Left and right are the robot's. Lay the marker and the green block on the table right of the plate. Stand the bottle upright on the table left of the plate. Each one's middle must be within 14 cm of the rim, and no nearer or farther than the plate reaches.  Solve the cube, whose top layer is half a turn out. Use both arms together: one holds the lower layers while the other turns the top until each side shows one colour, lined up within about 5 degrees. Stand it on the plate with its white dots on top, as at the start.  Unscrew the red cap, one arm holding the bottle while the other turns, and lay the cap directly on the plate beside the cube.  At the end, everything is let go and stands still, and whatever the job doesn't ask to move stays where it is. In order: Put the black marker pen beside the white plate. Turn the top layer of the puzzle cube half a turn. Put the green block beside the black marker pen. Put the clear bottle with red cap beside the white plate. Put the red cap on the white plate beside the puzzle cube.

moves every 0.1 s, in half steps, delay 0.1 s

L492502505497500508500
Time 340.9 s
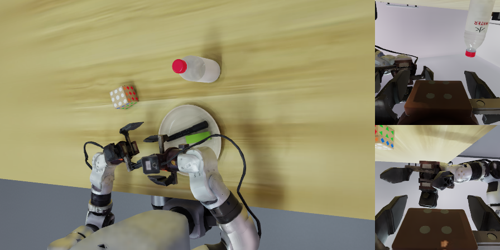C620 R381657214404528491511505401083e444656178 L380662226590492544457507590083e327668162

L483504513493502517500
L462504527485502537500
L443504538478502550500
R500506502503498492500 L430508543473502560500
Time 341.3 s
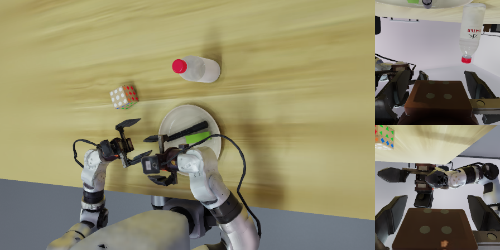C620 R381657214404528491511505401083e444655179 L374663230590514542457503590083e322663168

R500514506503498482500 L424512544469502564500
R501530512507494462500e511462533 L422514546467502566490
R503544518510492447500e509450545 L418524546465500567490
R504556520511490435460 L414526547464498569494
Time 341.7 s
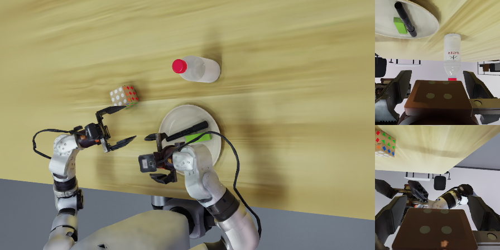C620 R381659215409541489515507401083e444652182 L364664237580549534460501592077e314651180

R504562522511490433460 L410524549466498570500
R508564523512492429465 L408522549468498570500
R512564525512492429485 L404522549468496572500
R512562525512492427494 L413526541470498570500
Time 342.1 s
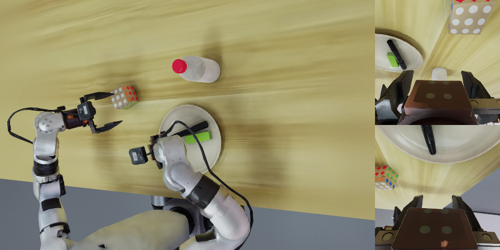C620 R381670220438578489527507404035e440642194 L349667247548586518462501593074e319634195

R514562527514494427500 L415530535472498570500
R516560525514494429500 L432530523480496555500
R518558525513496431500e436456547 L447522514487494541500
R516544521512498447500e447460534 L459508507494492522500
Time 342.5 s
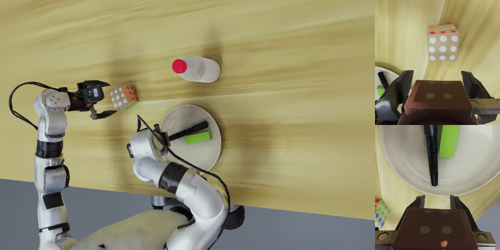C620 R382679223476597492536501407034e431636203 L341673251518598505464502593074e332626203

R517532515509500461500 L476496504499496512500
R512520505502502480500 L482490505502496504500
R505504508503502492500 L492488505
R503496510 L492486505
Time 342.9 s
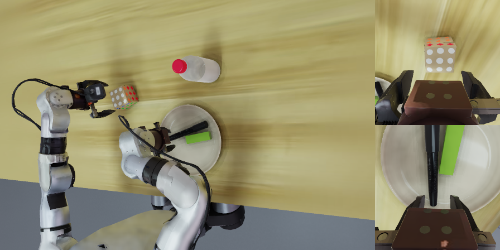C620 R384684224493600494537497407034e425633206 L339674251514599503463503593074e337626204

R499494510 L493486508
R499494510 L496490506
R499494510 L496494502
R499494508 Le492498499
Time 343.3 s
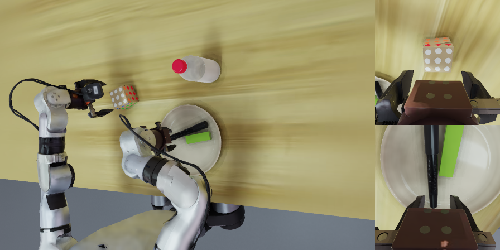C620 R384684224493600494536497407034e425632206 L338673251513599504462501592074e337625204

R498494506
R498496504
R498496504
R500498502
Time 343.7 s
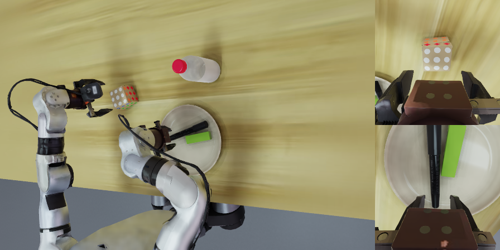C620 R384684225493600496536499407034e425632206 L338672252513599505462501593074e337625204

hold
hold
hold
hold
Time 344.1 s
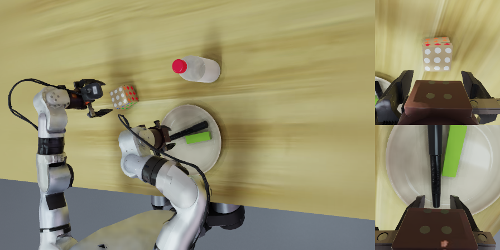C620 R384684225492600496536499407034e425632206 L338672251513599504462501593074e337625204

R500514500
R500528502
R500550504
R502562502
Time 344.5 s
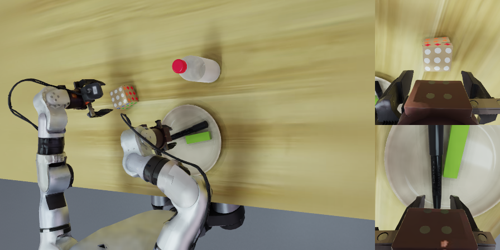C620 R384687225492600496536499407034e425634206 L338672251513599504462501593074e337625204

R504550500
R504532500
R502516500500500498473
R500510498500498498473
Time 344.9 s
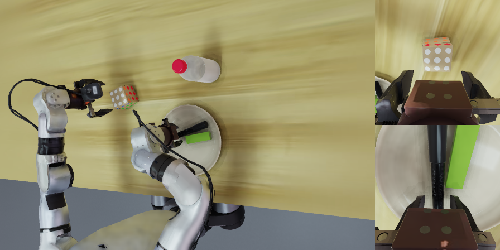C620 R384693226492600496536500407021e424638205 L338672251513599504462501593074e337625204

R500506496498498498486
R502506496498500498491
R502506496498500498491
R502506496498500498491
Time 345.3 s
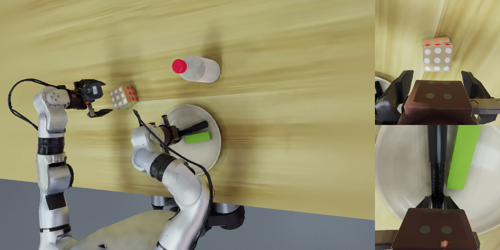C620 R384694226492600496536499407015e424638205 L338672251513599504462501593074e337625204

R502494496
R502482496
R500460496
R498442498
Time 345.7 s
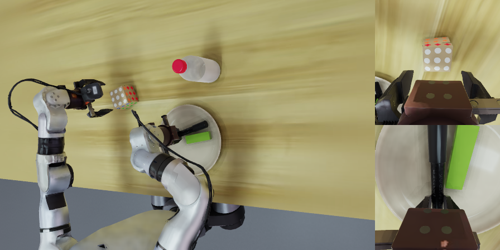C620 R385691226494600497536499407015e424636206 L338672251513599504462501593074e337625204

R494444498
R494456496
R496474496
R498486498e504482502
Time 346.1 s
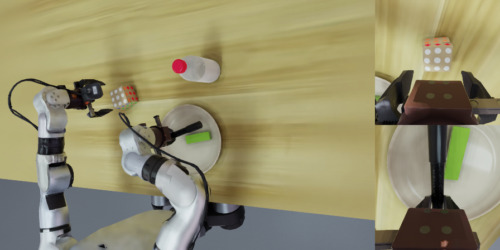C620 R385684226494600496536499407015e425632207 L338672251513599504462501593074e337625204

R498492500e502486502
R500496500
hold
hold
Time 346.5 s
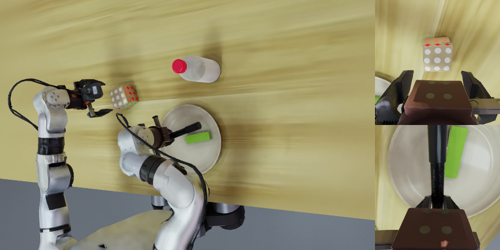C620 R384683226494600496536499407015e425630207 L338672251513599504462501593074e337625204

hold
hold
hold
hold
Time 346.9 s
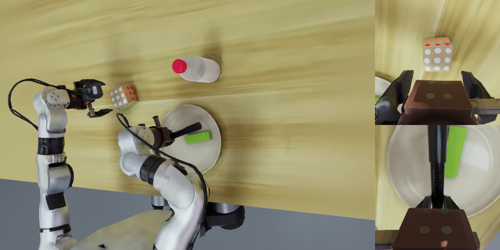C620 R385683225494600495536498407015e425630207 L338672251513599504462501593074e337625204

R518498503
R538498505502504502490
R580500508500506502490
R608502506500508502490
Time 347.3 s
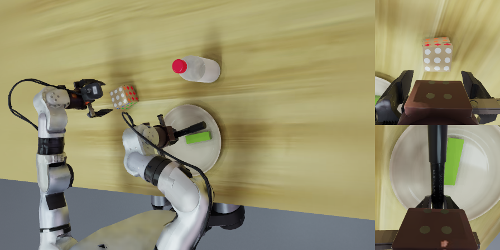C620 R390683227493600496533499406015e430629205 L338672251513599504462501593074e337625204

R630502510500508500490
R630502510500506502490
R631504512498506502490
R635506515498510502490
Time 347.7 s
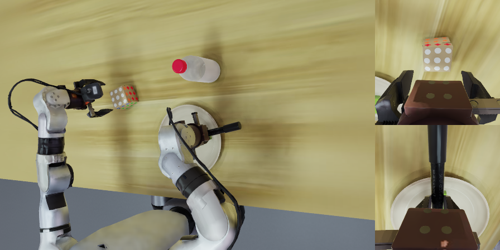C620 R414683229493600498526499403015e443627196 L338672251513599504462501593074e337625204

R602526510498506504490
R576544508500506502490
R540556505
R520560502
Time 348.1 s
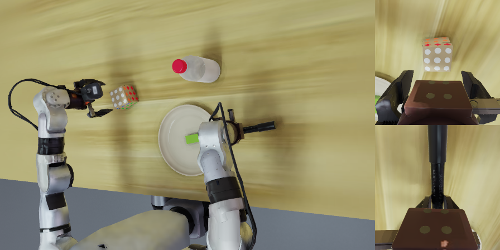C620 R432689231491600498521500402015e448628191 L338672251513599504462501593074e337625204

R508546497
R510530497
R508514497498500498523
R508510495496500498523
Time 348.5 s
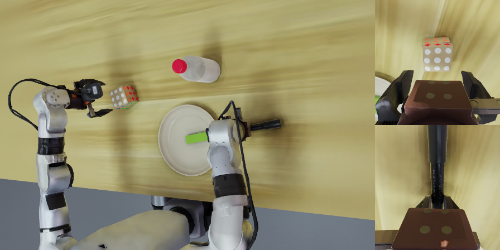C620 R432694232491600498521500402021e447631191 L338672251513599504462501593074e337625204

R507508492496500498516
R507508492
R505508492
R505508492
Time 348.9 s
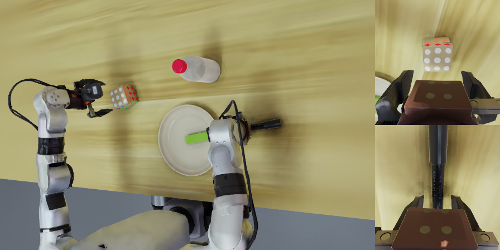C620 R432694232491600498521500402037e447631191 L338672251513599504462501593074e337625204

R504506494
R504488496
R502468498
R482442497
